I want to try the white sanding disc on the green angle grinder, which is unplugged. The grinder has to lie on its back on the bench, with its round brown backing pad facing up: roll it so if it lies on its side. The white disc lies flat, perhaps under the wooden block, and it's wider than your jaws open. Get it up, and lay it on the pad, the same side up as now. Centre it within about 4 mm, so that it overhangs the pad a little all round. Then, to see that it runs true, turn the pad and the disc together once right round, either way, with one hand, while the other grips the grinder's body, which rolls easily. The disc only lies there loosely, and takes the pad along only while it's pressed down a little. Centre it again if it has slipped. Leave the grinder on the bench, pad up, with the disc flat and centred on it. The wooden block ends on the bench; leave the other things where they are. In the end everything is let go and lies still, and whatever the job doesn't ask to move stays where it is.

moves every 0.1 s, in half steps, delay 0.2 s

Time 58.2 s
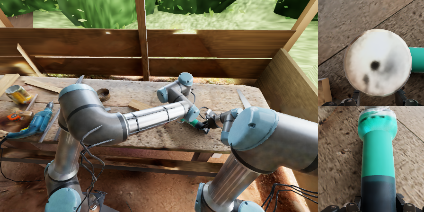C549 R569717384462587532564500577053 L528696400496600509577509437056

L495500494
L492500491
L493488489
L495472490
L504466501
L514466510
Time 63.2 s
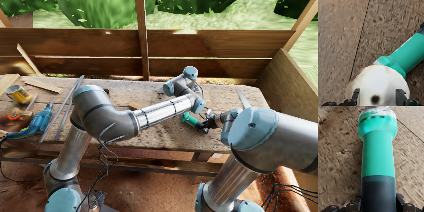C549 R569717384462587532564500577053 L537693410497600509507510401057

L496506499493678517500
L496506501493680517500
L496506501495682517500
L496506501495684517500
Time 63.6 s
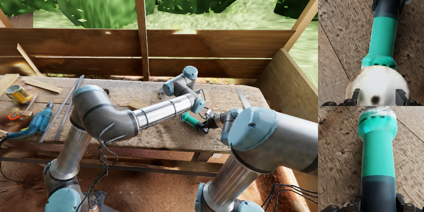C549 R569717384462587532564500577053 L537693410498600509440506420057

L496506499495686517500
L498506499493688517500
L498506499493690517500
L498506499493692517500
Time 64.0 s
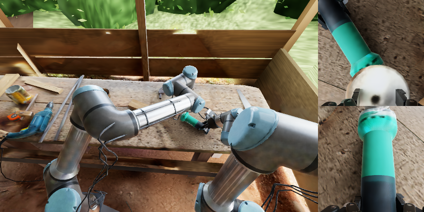C549 R569717384462587532564500577053 L537693410498600509402500479057

L498506499493694517500
L498506499493696517500
L498506499492698519500
L498506499492700519500
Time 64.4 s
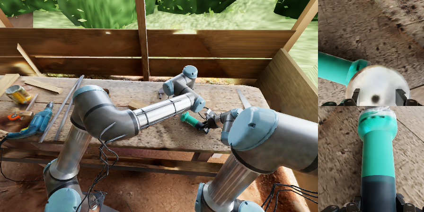C549 R569717384462587532564500577053 L537693410498600508412494548057

L496506499494702519500
L496506499494702519500
L496506499494704519500
L496506499494706519500
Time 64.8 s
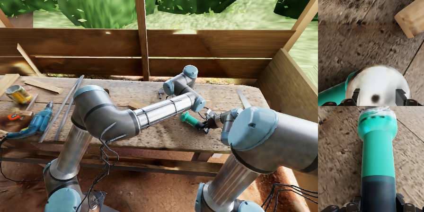C549 R569717384462587532564500577053 L537693410498600508465492593057

L496506499494708519500
L496506499494710519500
L496506499494712519500
L496506499494712519500
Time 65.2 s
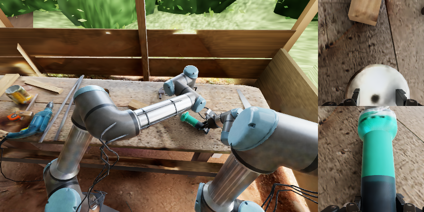C549 R569717384462587532564500577053 L537693410497600508535494593057

L496506499494714521500
L498506499494716521500
L498506499494718521500
L498506499492720521500
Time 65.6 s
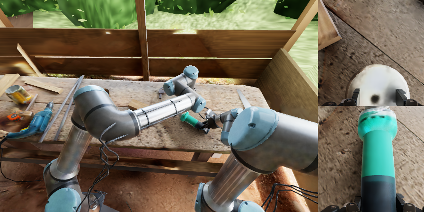C549 R569717384462587532564500577053 L537693410497600508588499547057

L498506499492720521500
L499506498492710519500
L499506498492698519500
L499506498495670515500
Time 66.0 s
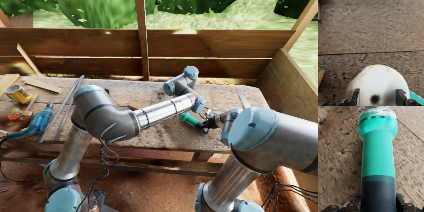C549 R569717384462587532564500577053 L537693411496600509597505478057

L497506497496644513500
L497506497497602510500
L495506496498564508500
L495506496498534506500
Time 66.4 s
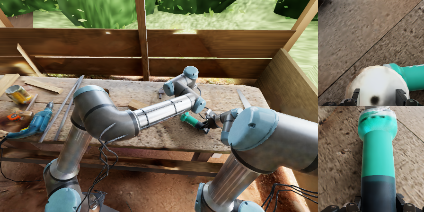C549 R569717384462587532564500577053 L537693411497600509561509422057

L495506496499516504500
L495506496499506504500
L497506497
L495506496
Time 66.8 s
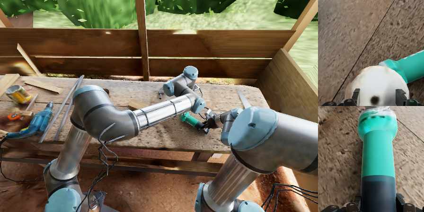C549 R569717384462587532564500577053 L537693411497600509544510411057

L497506497
L496506499
L498506499
L499506498
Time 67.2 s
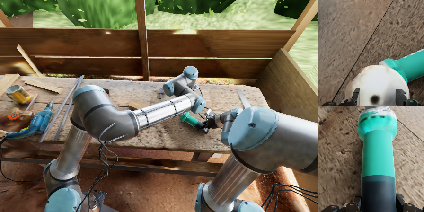C549 R569717384462587532564500577053 L537693410497600509544510411057

L499506498
L499506498
L497494497
L497480495
L493470489500492500500
L491462483501484498500
L481460467501468496500
L469466455502452494500
L460474444502440494500
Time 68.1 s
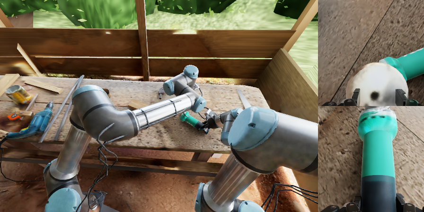C549 R569717384462587532564500577053 L536691410496600509546510412056

L457478441502434494500
L462482447502442494500
L468486455501452496500
L478490468501468496500
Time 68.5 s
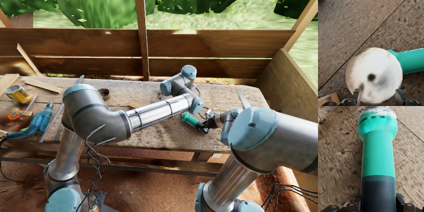C549 R569717384462587532564500577053 L532688404496600509565509425056

L487492480501480498500
L493494488501490498500
L498494493
L499496496
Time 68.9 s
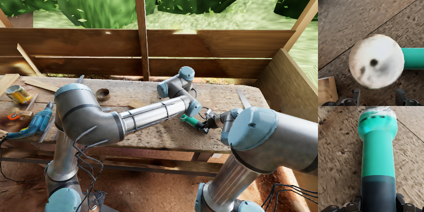C549 R569717384462587532564500577053 L528687400496600508576508436056

L501496496
L501496496
hold
hold
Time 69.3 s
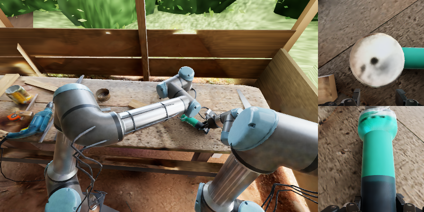C549 R569717384462587532564500577053 L528687400496600508577508437056

hold
hold
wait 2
R500500500500500500535 L498488499499500502532
R500500500500500500535 L498474499499500502532
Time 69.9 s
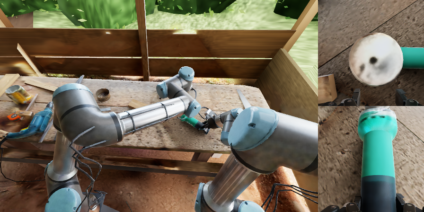C549 R569717384462587532564500577053 L528686399497600509577508437056

R500500500500500500535 L495438496499500502532
R500500500500500500535 L493406494500500500532
R500500500500500500531 L492388491502500501524
R500500500500500500515 L492378491502500501508
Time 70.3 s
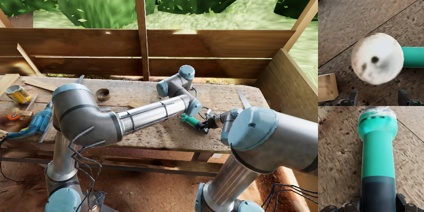C549 R569717384462587532564500577064 L528683399496600508577508437072

R506490495 L492394491
R511478491 L493412494
R519458485 L495440494
R527442479 L497464497
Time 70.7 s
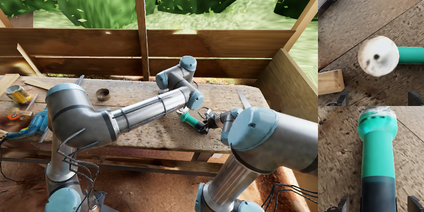C549 R569717384462587532564500577087 L527670398496600509577509437088

R530426476 L499480498
R531416472 L500490500
R536390471 L500494500
R538370470
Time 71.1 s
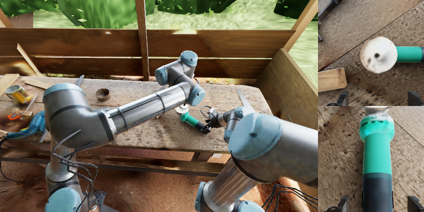C549 R572711382462587531564500577087 L527665397496600509577509437088

R536364469
R534364470
R528388475
R522410482
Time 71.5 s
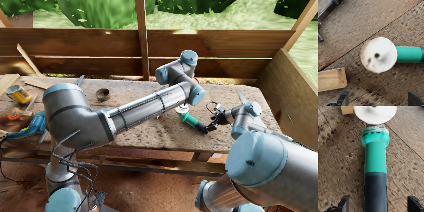C549 R576697378462587531564500577087 L527664397496599509577509437088

R514440488
R509464492
R505480497
R502490499
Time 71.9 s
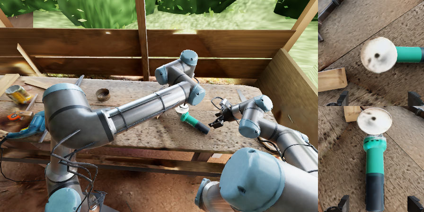C549 R579686376462587532564500577087 L527664397496599509577509437088

R502494501
R502496501
hold
hold
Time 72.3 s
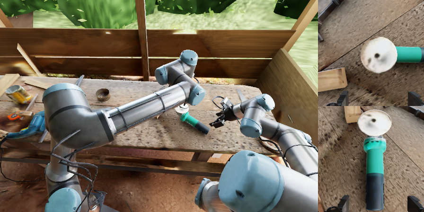C549 R579684375462587532564500577087 L527664397496599509577509437088

hold
hold
hold
hold
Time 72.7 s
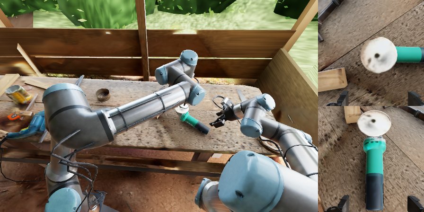C549 R579684376462587532564500577087 L527664397496599509577509437088

hold
hold
hold
hold
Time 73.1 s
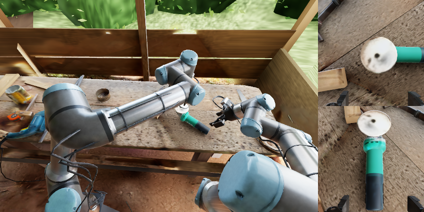C549 R579684376462587532564500577087 L527664397496599509577509437088

hold
hold
hold
hold
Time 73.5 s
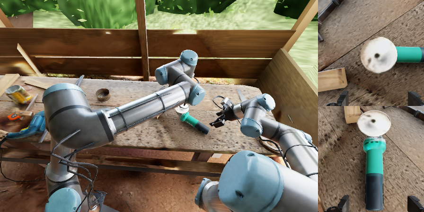C549 R579684376462587532564500577087 L527664397496599509577509437088

done
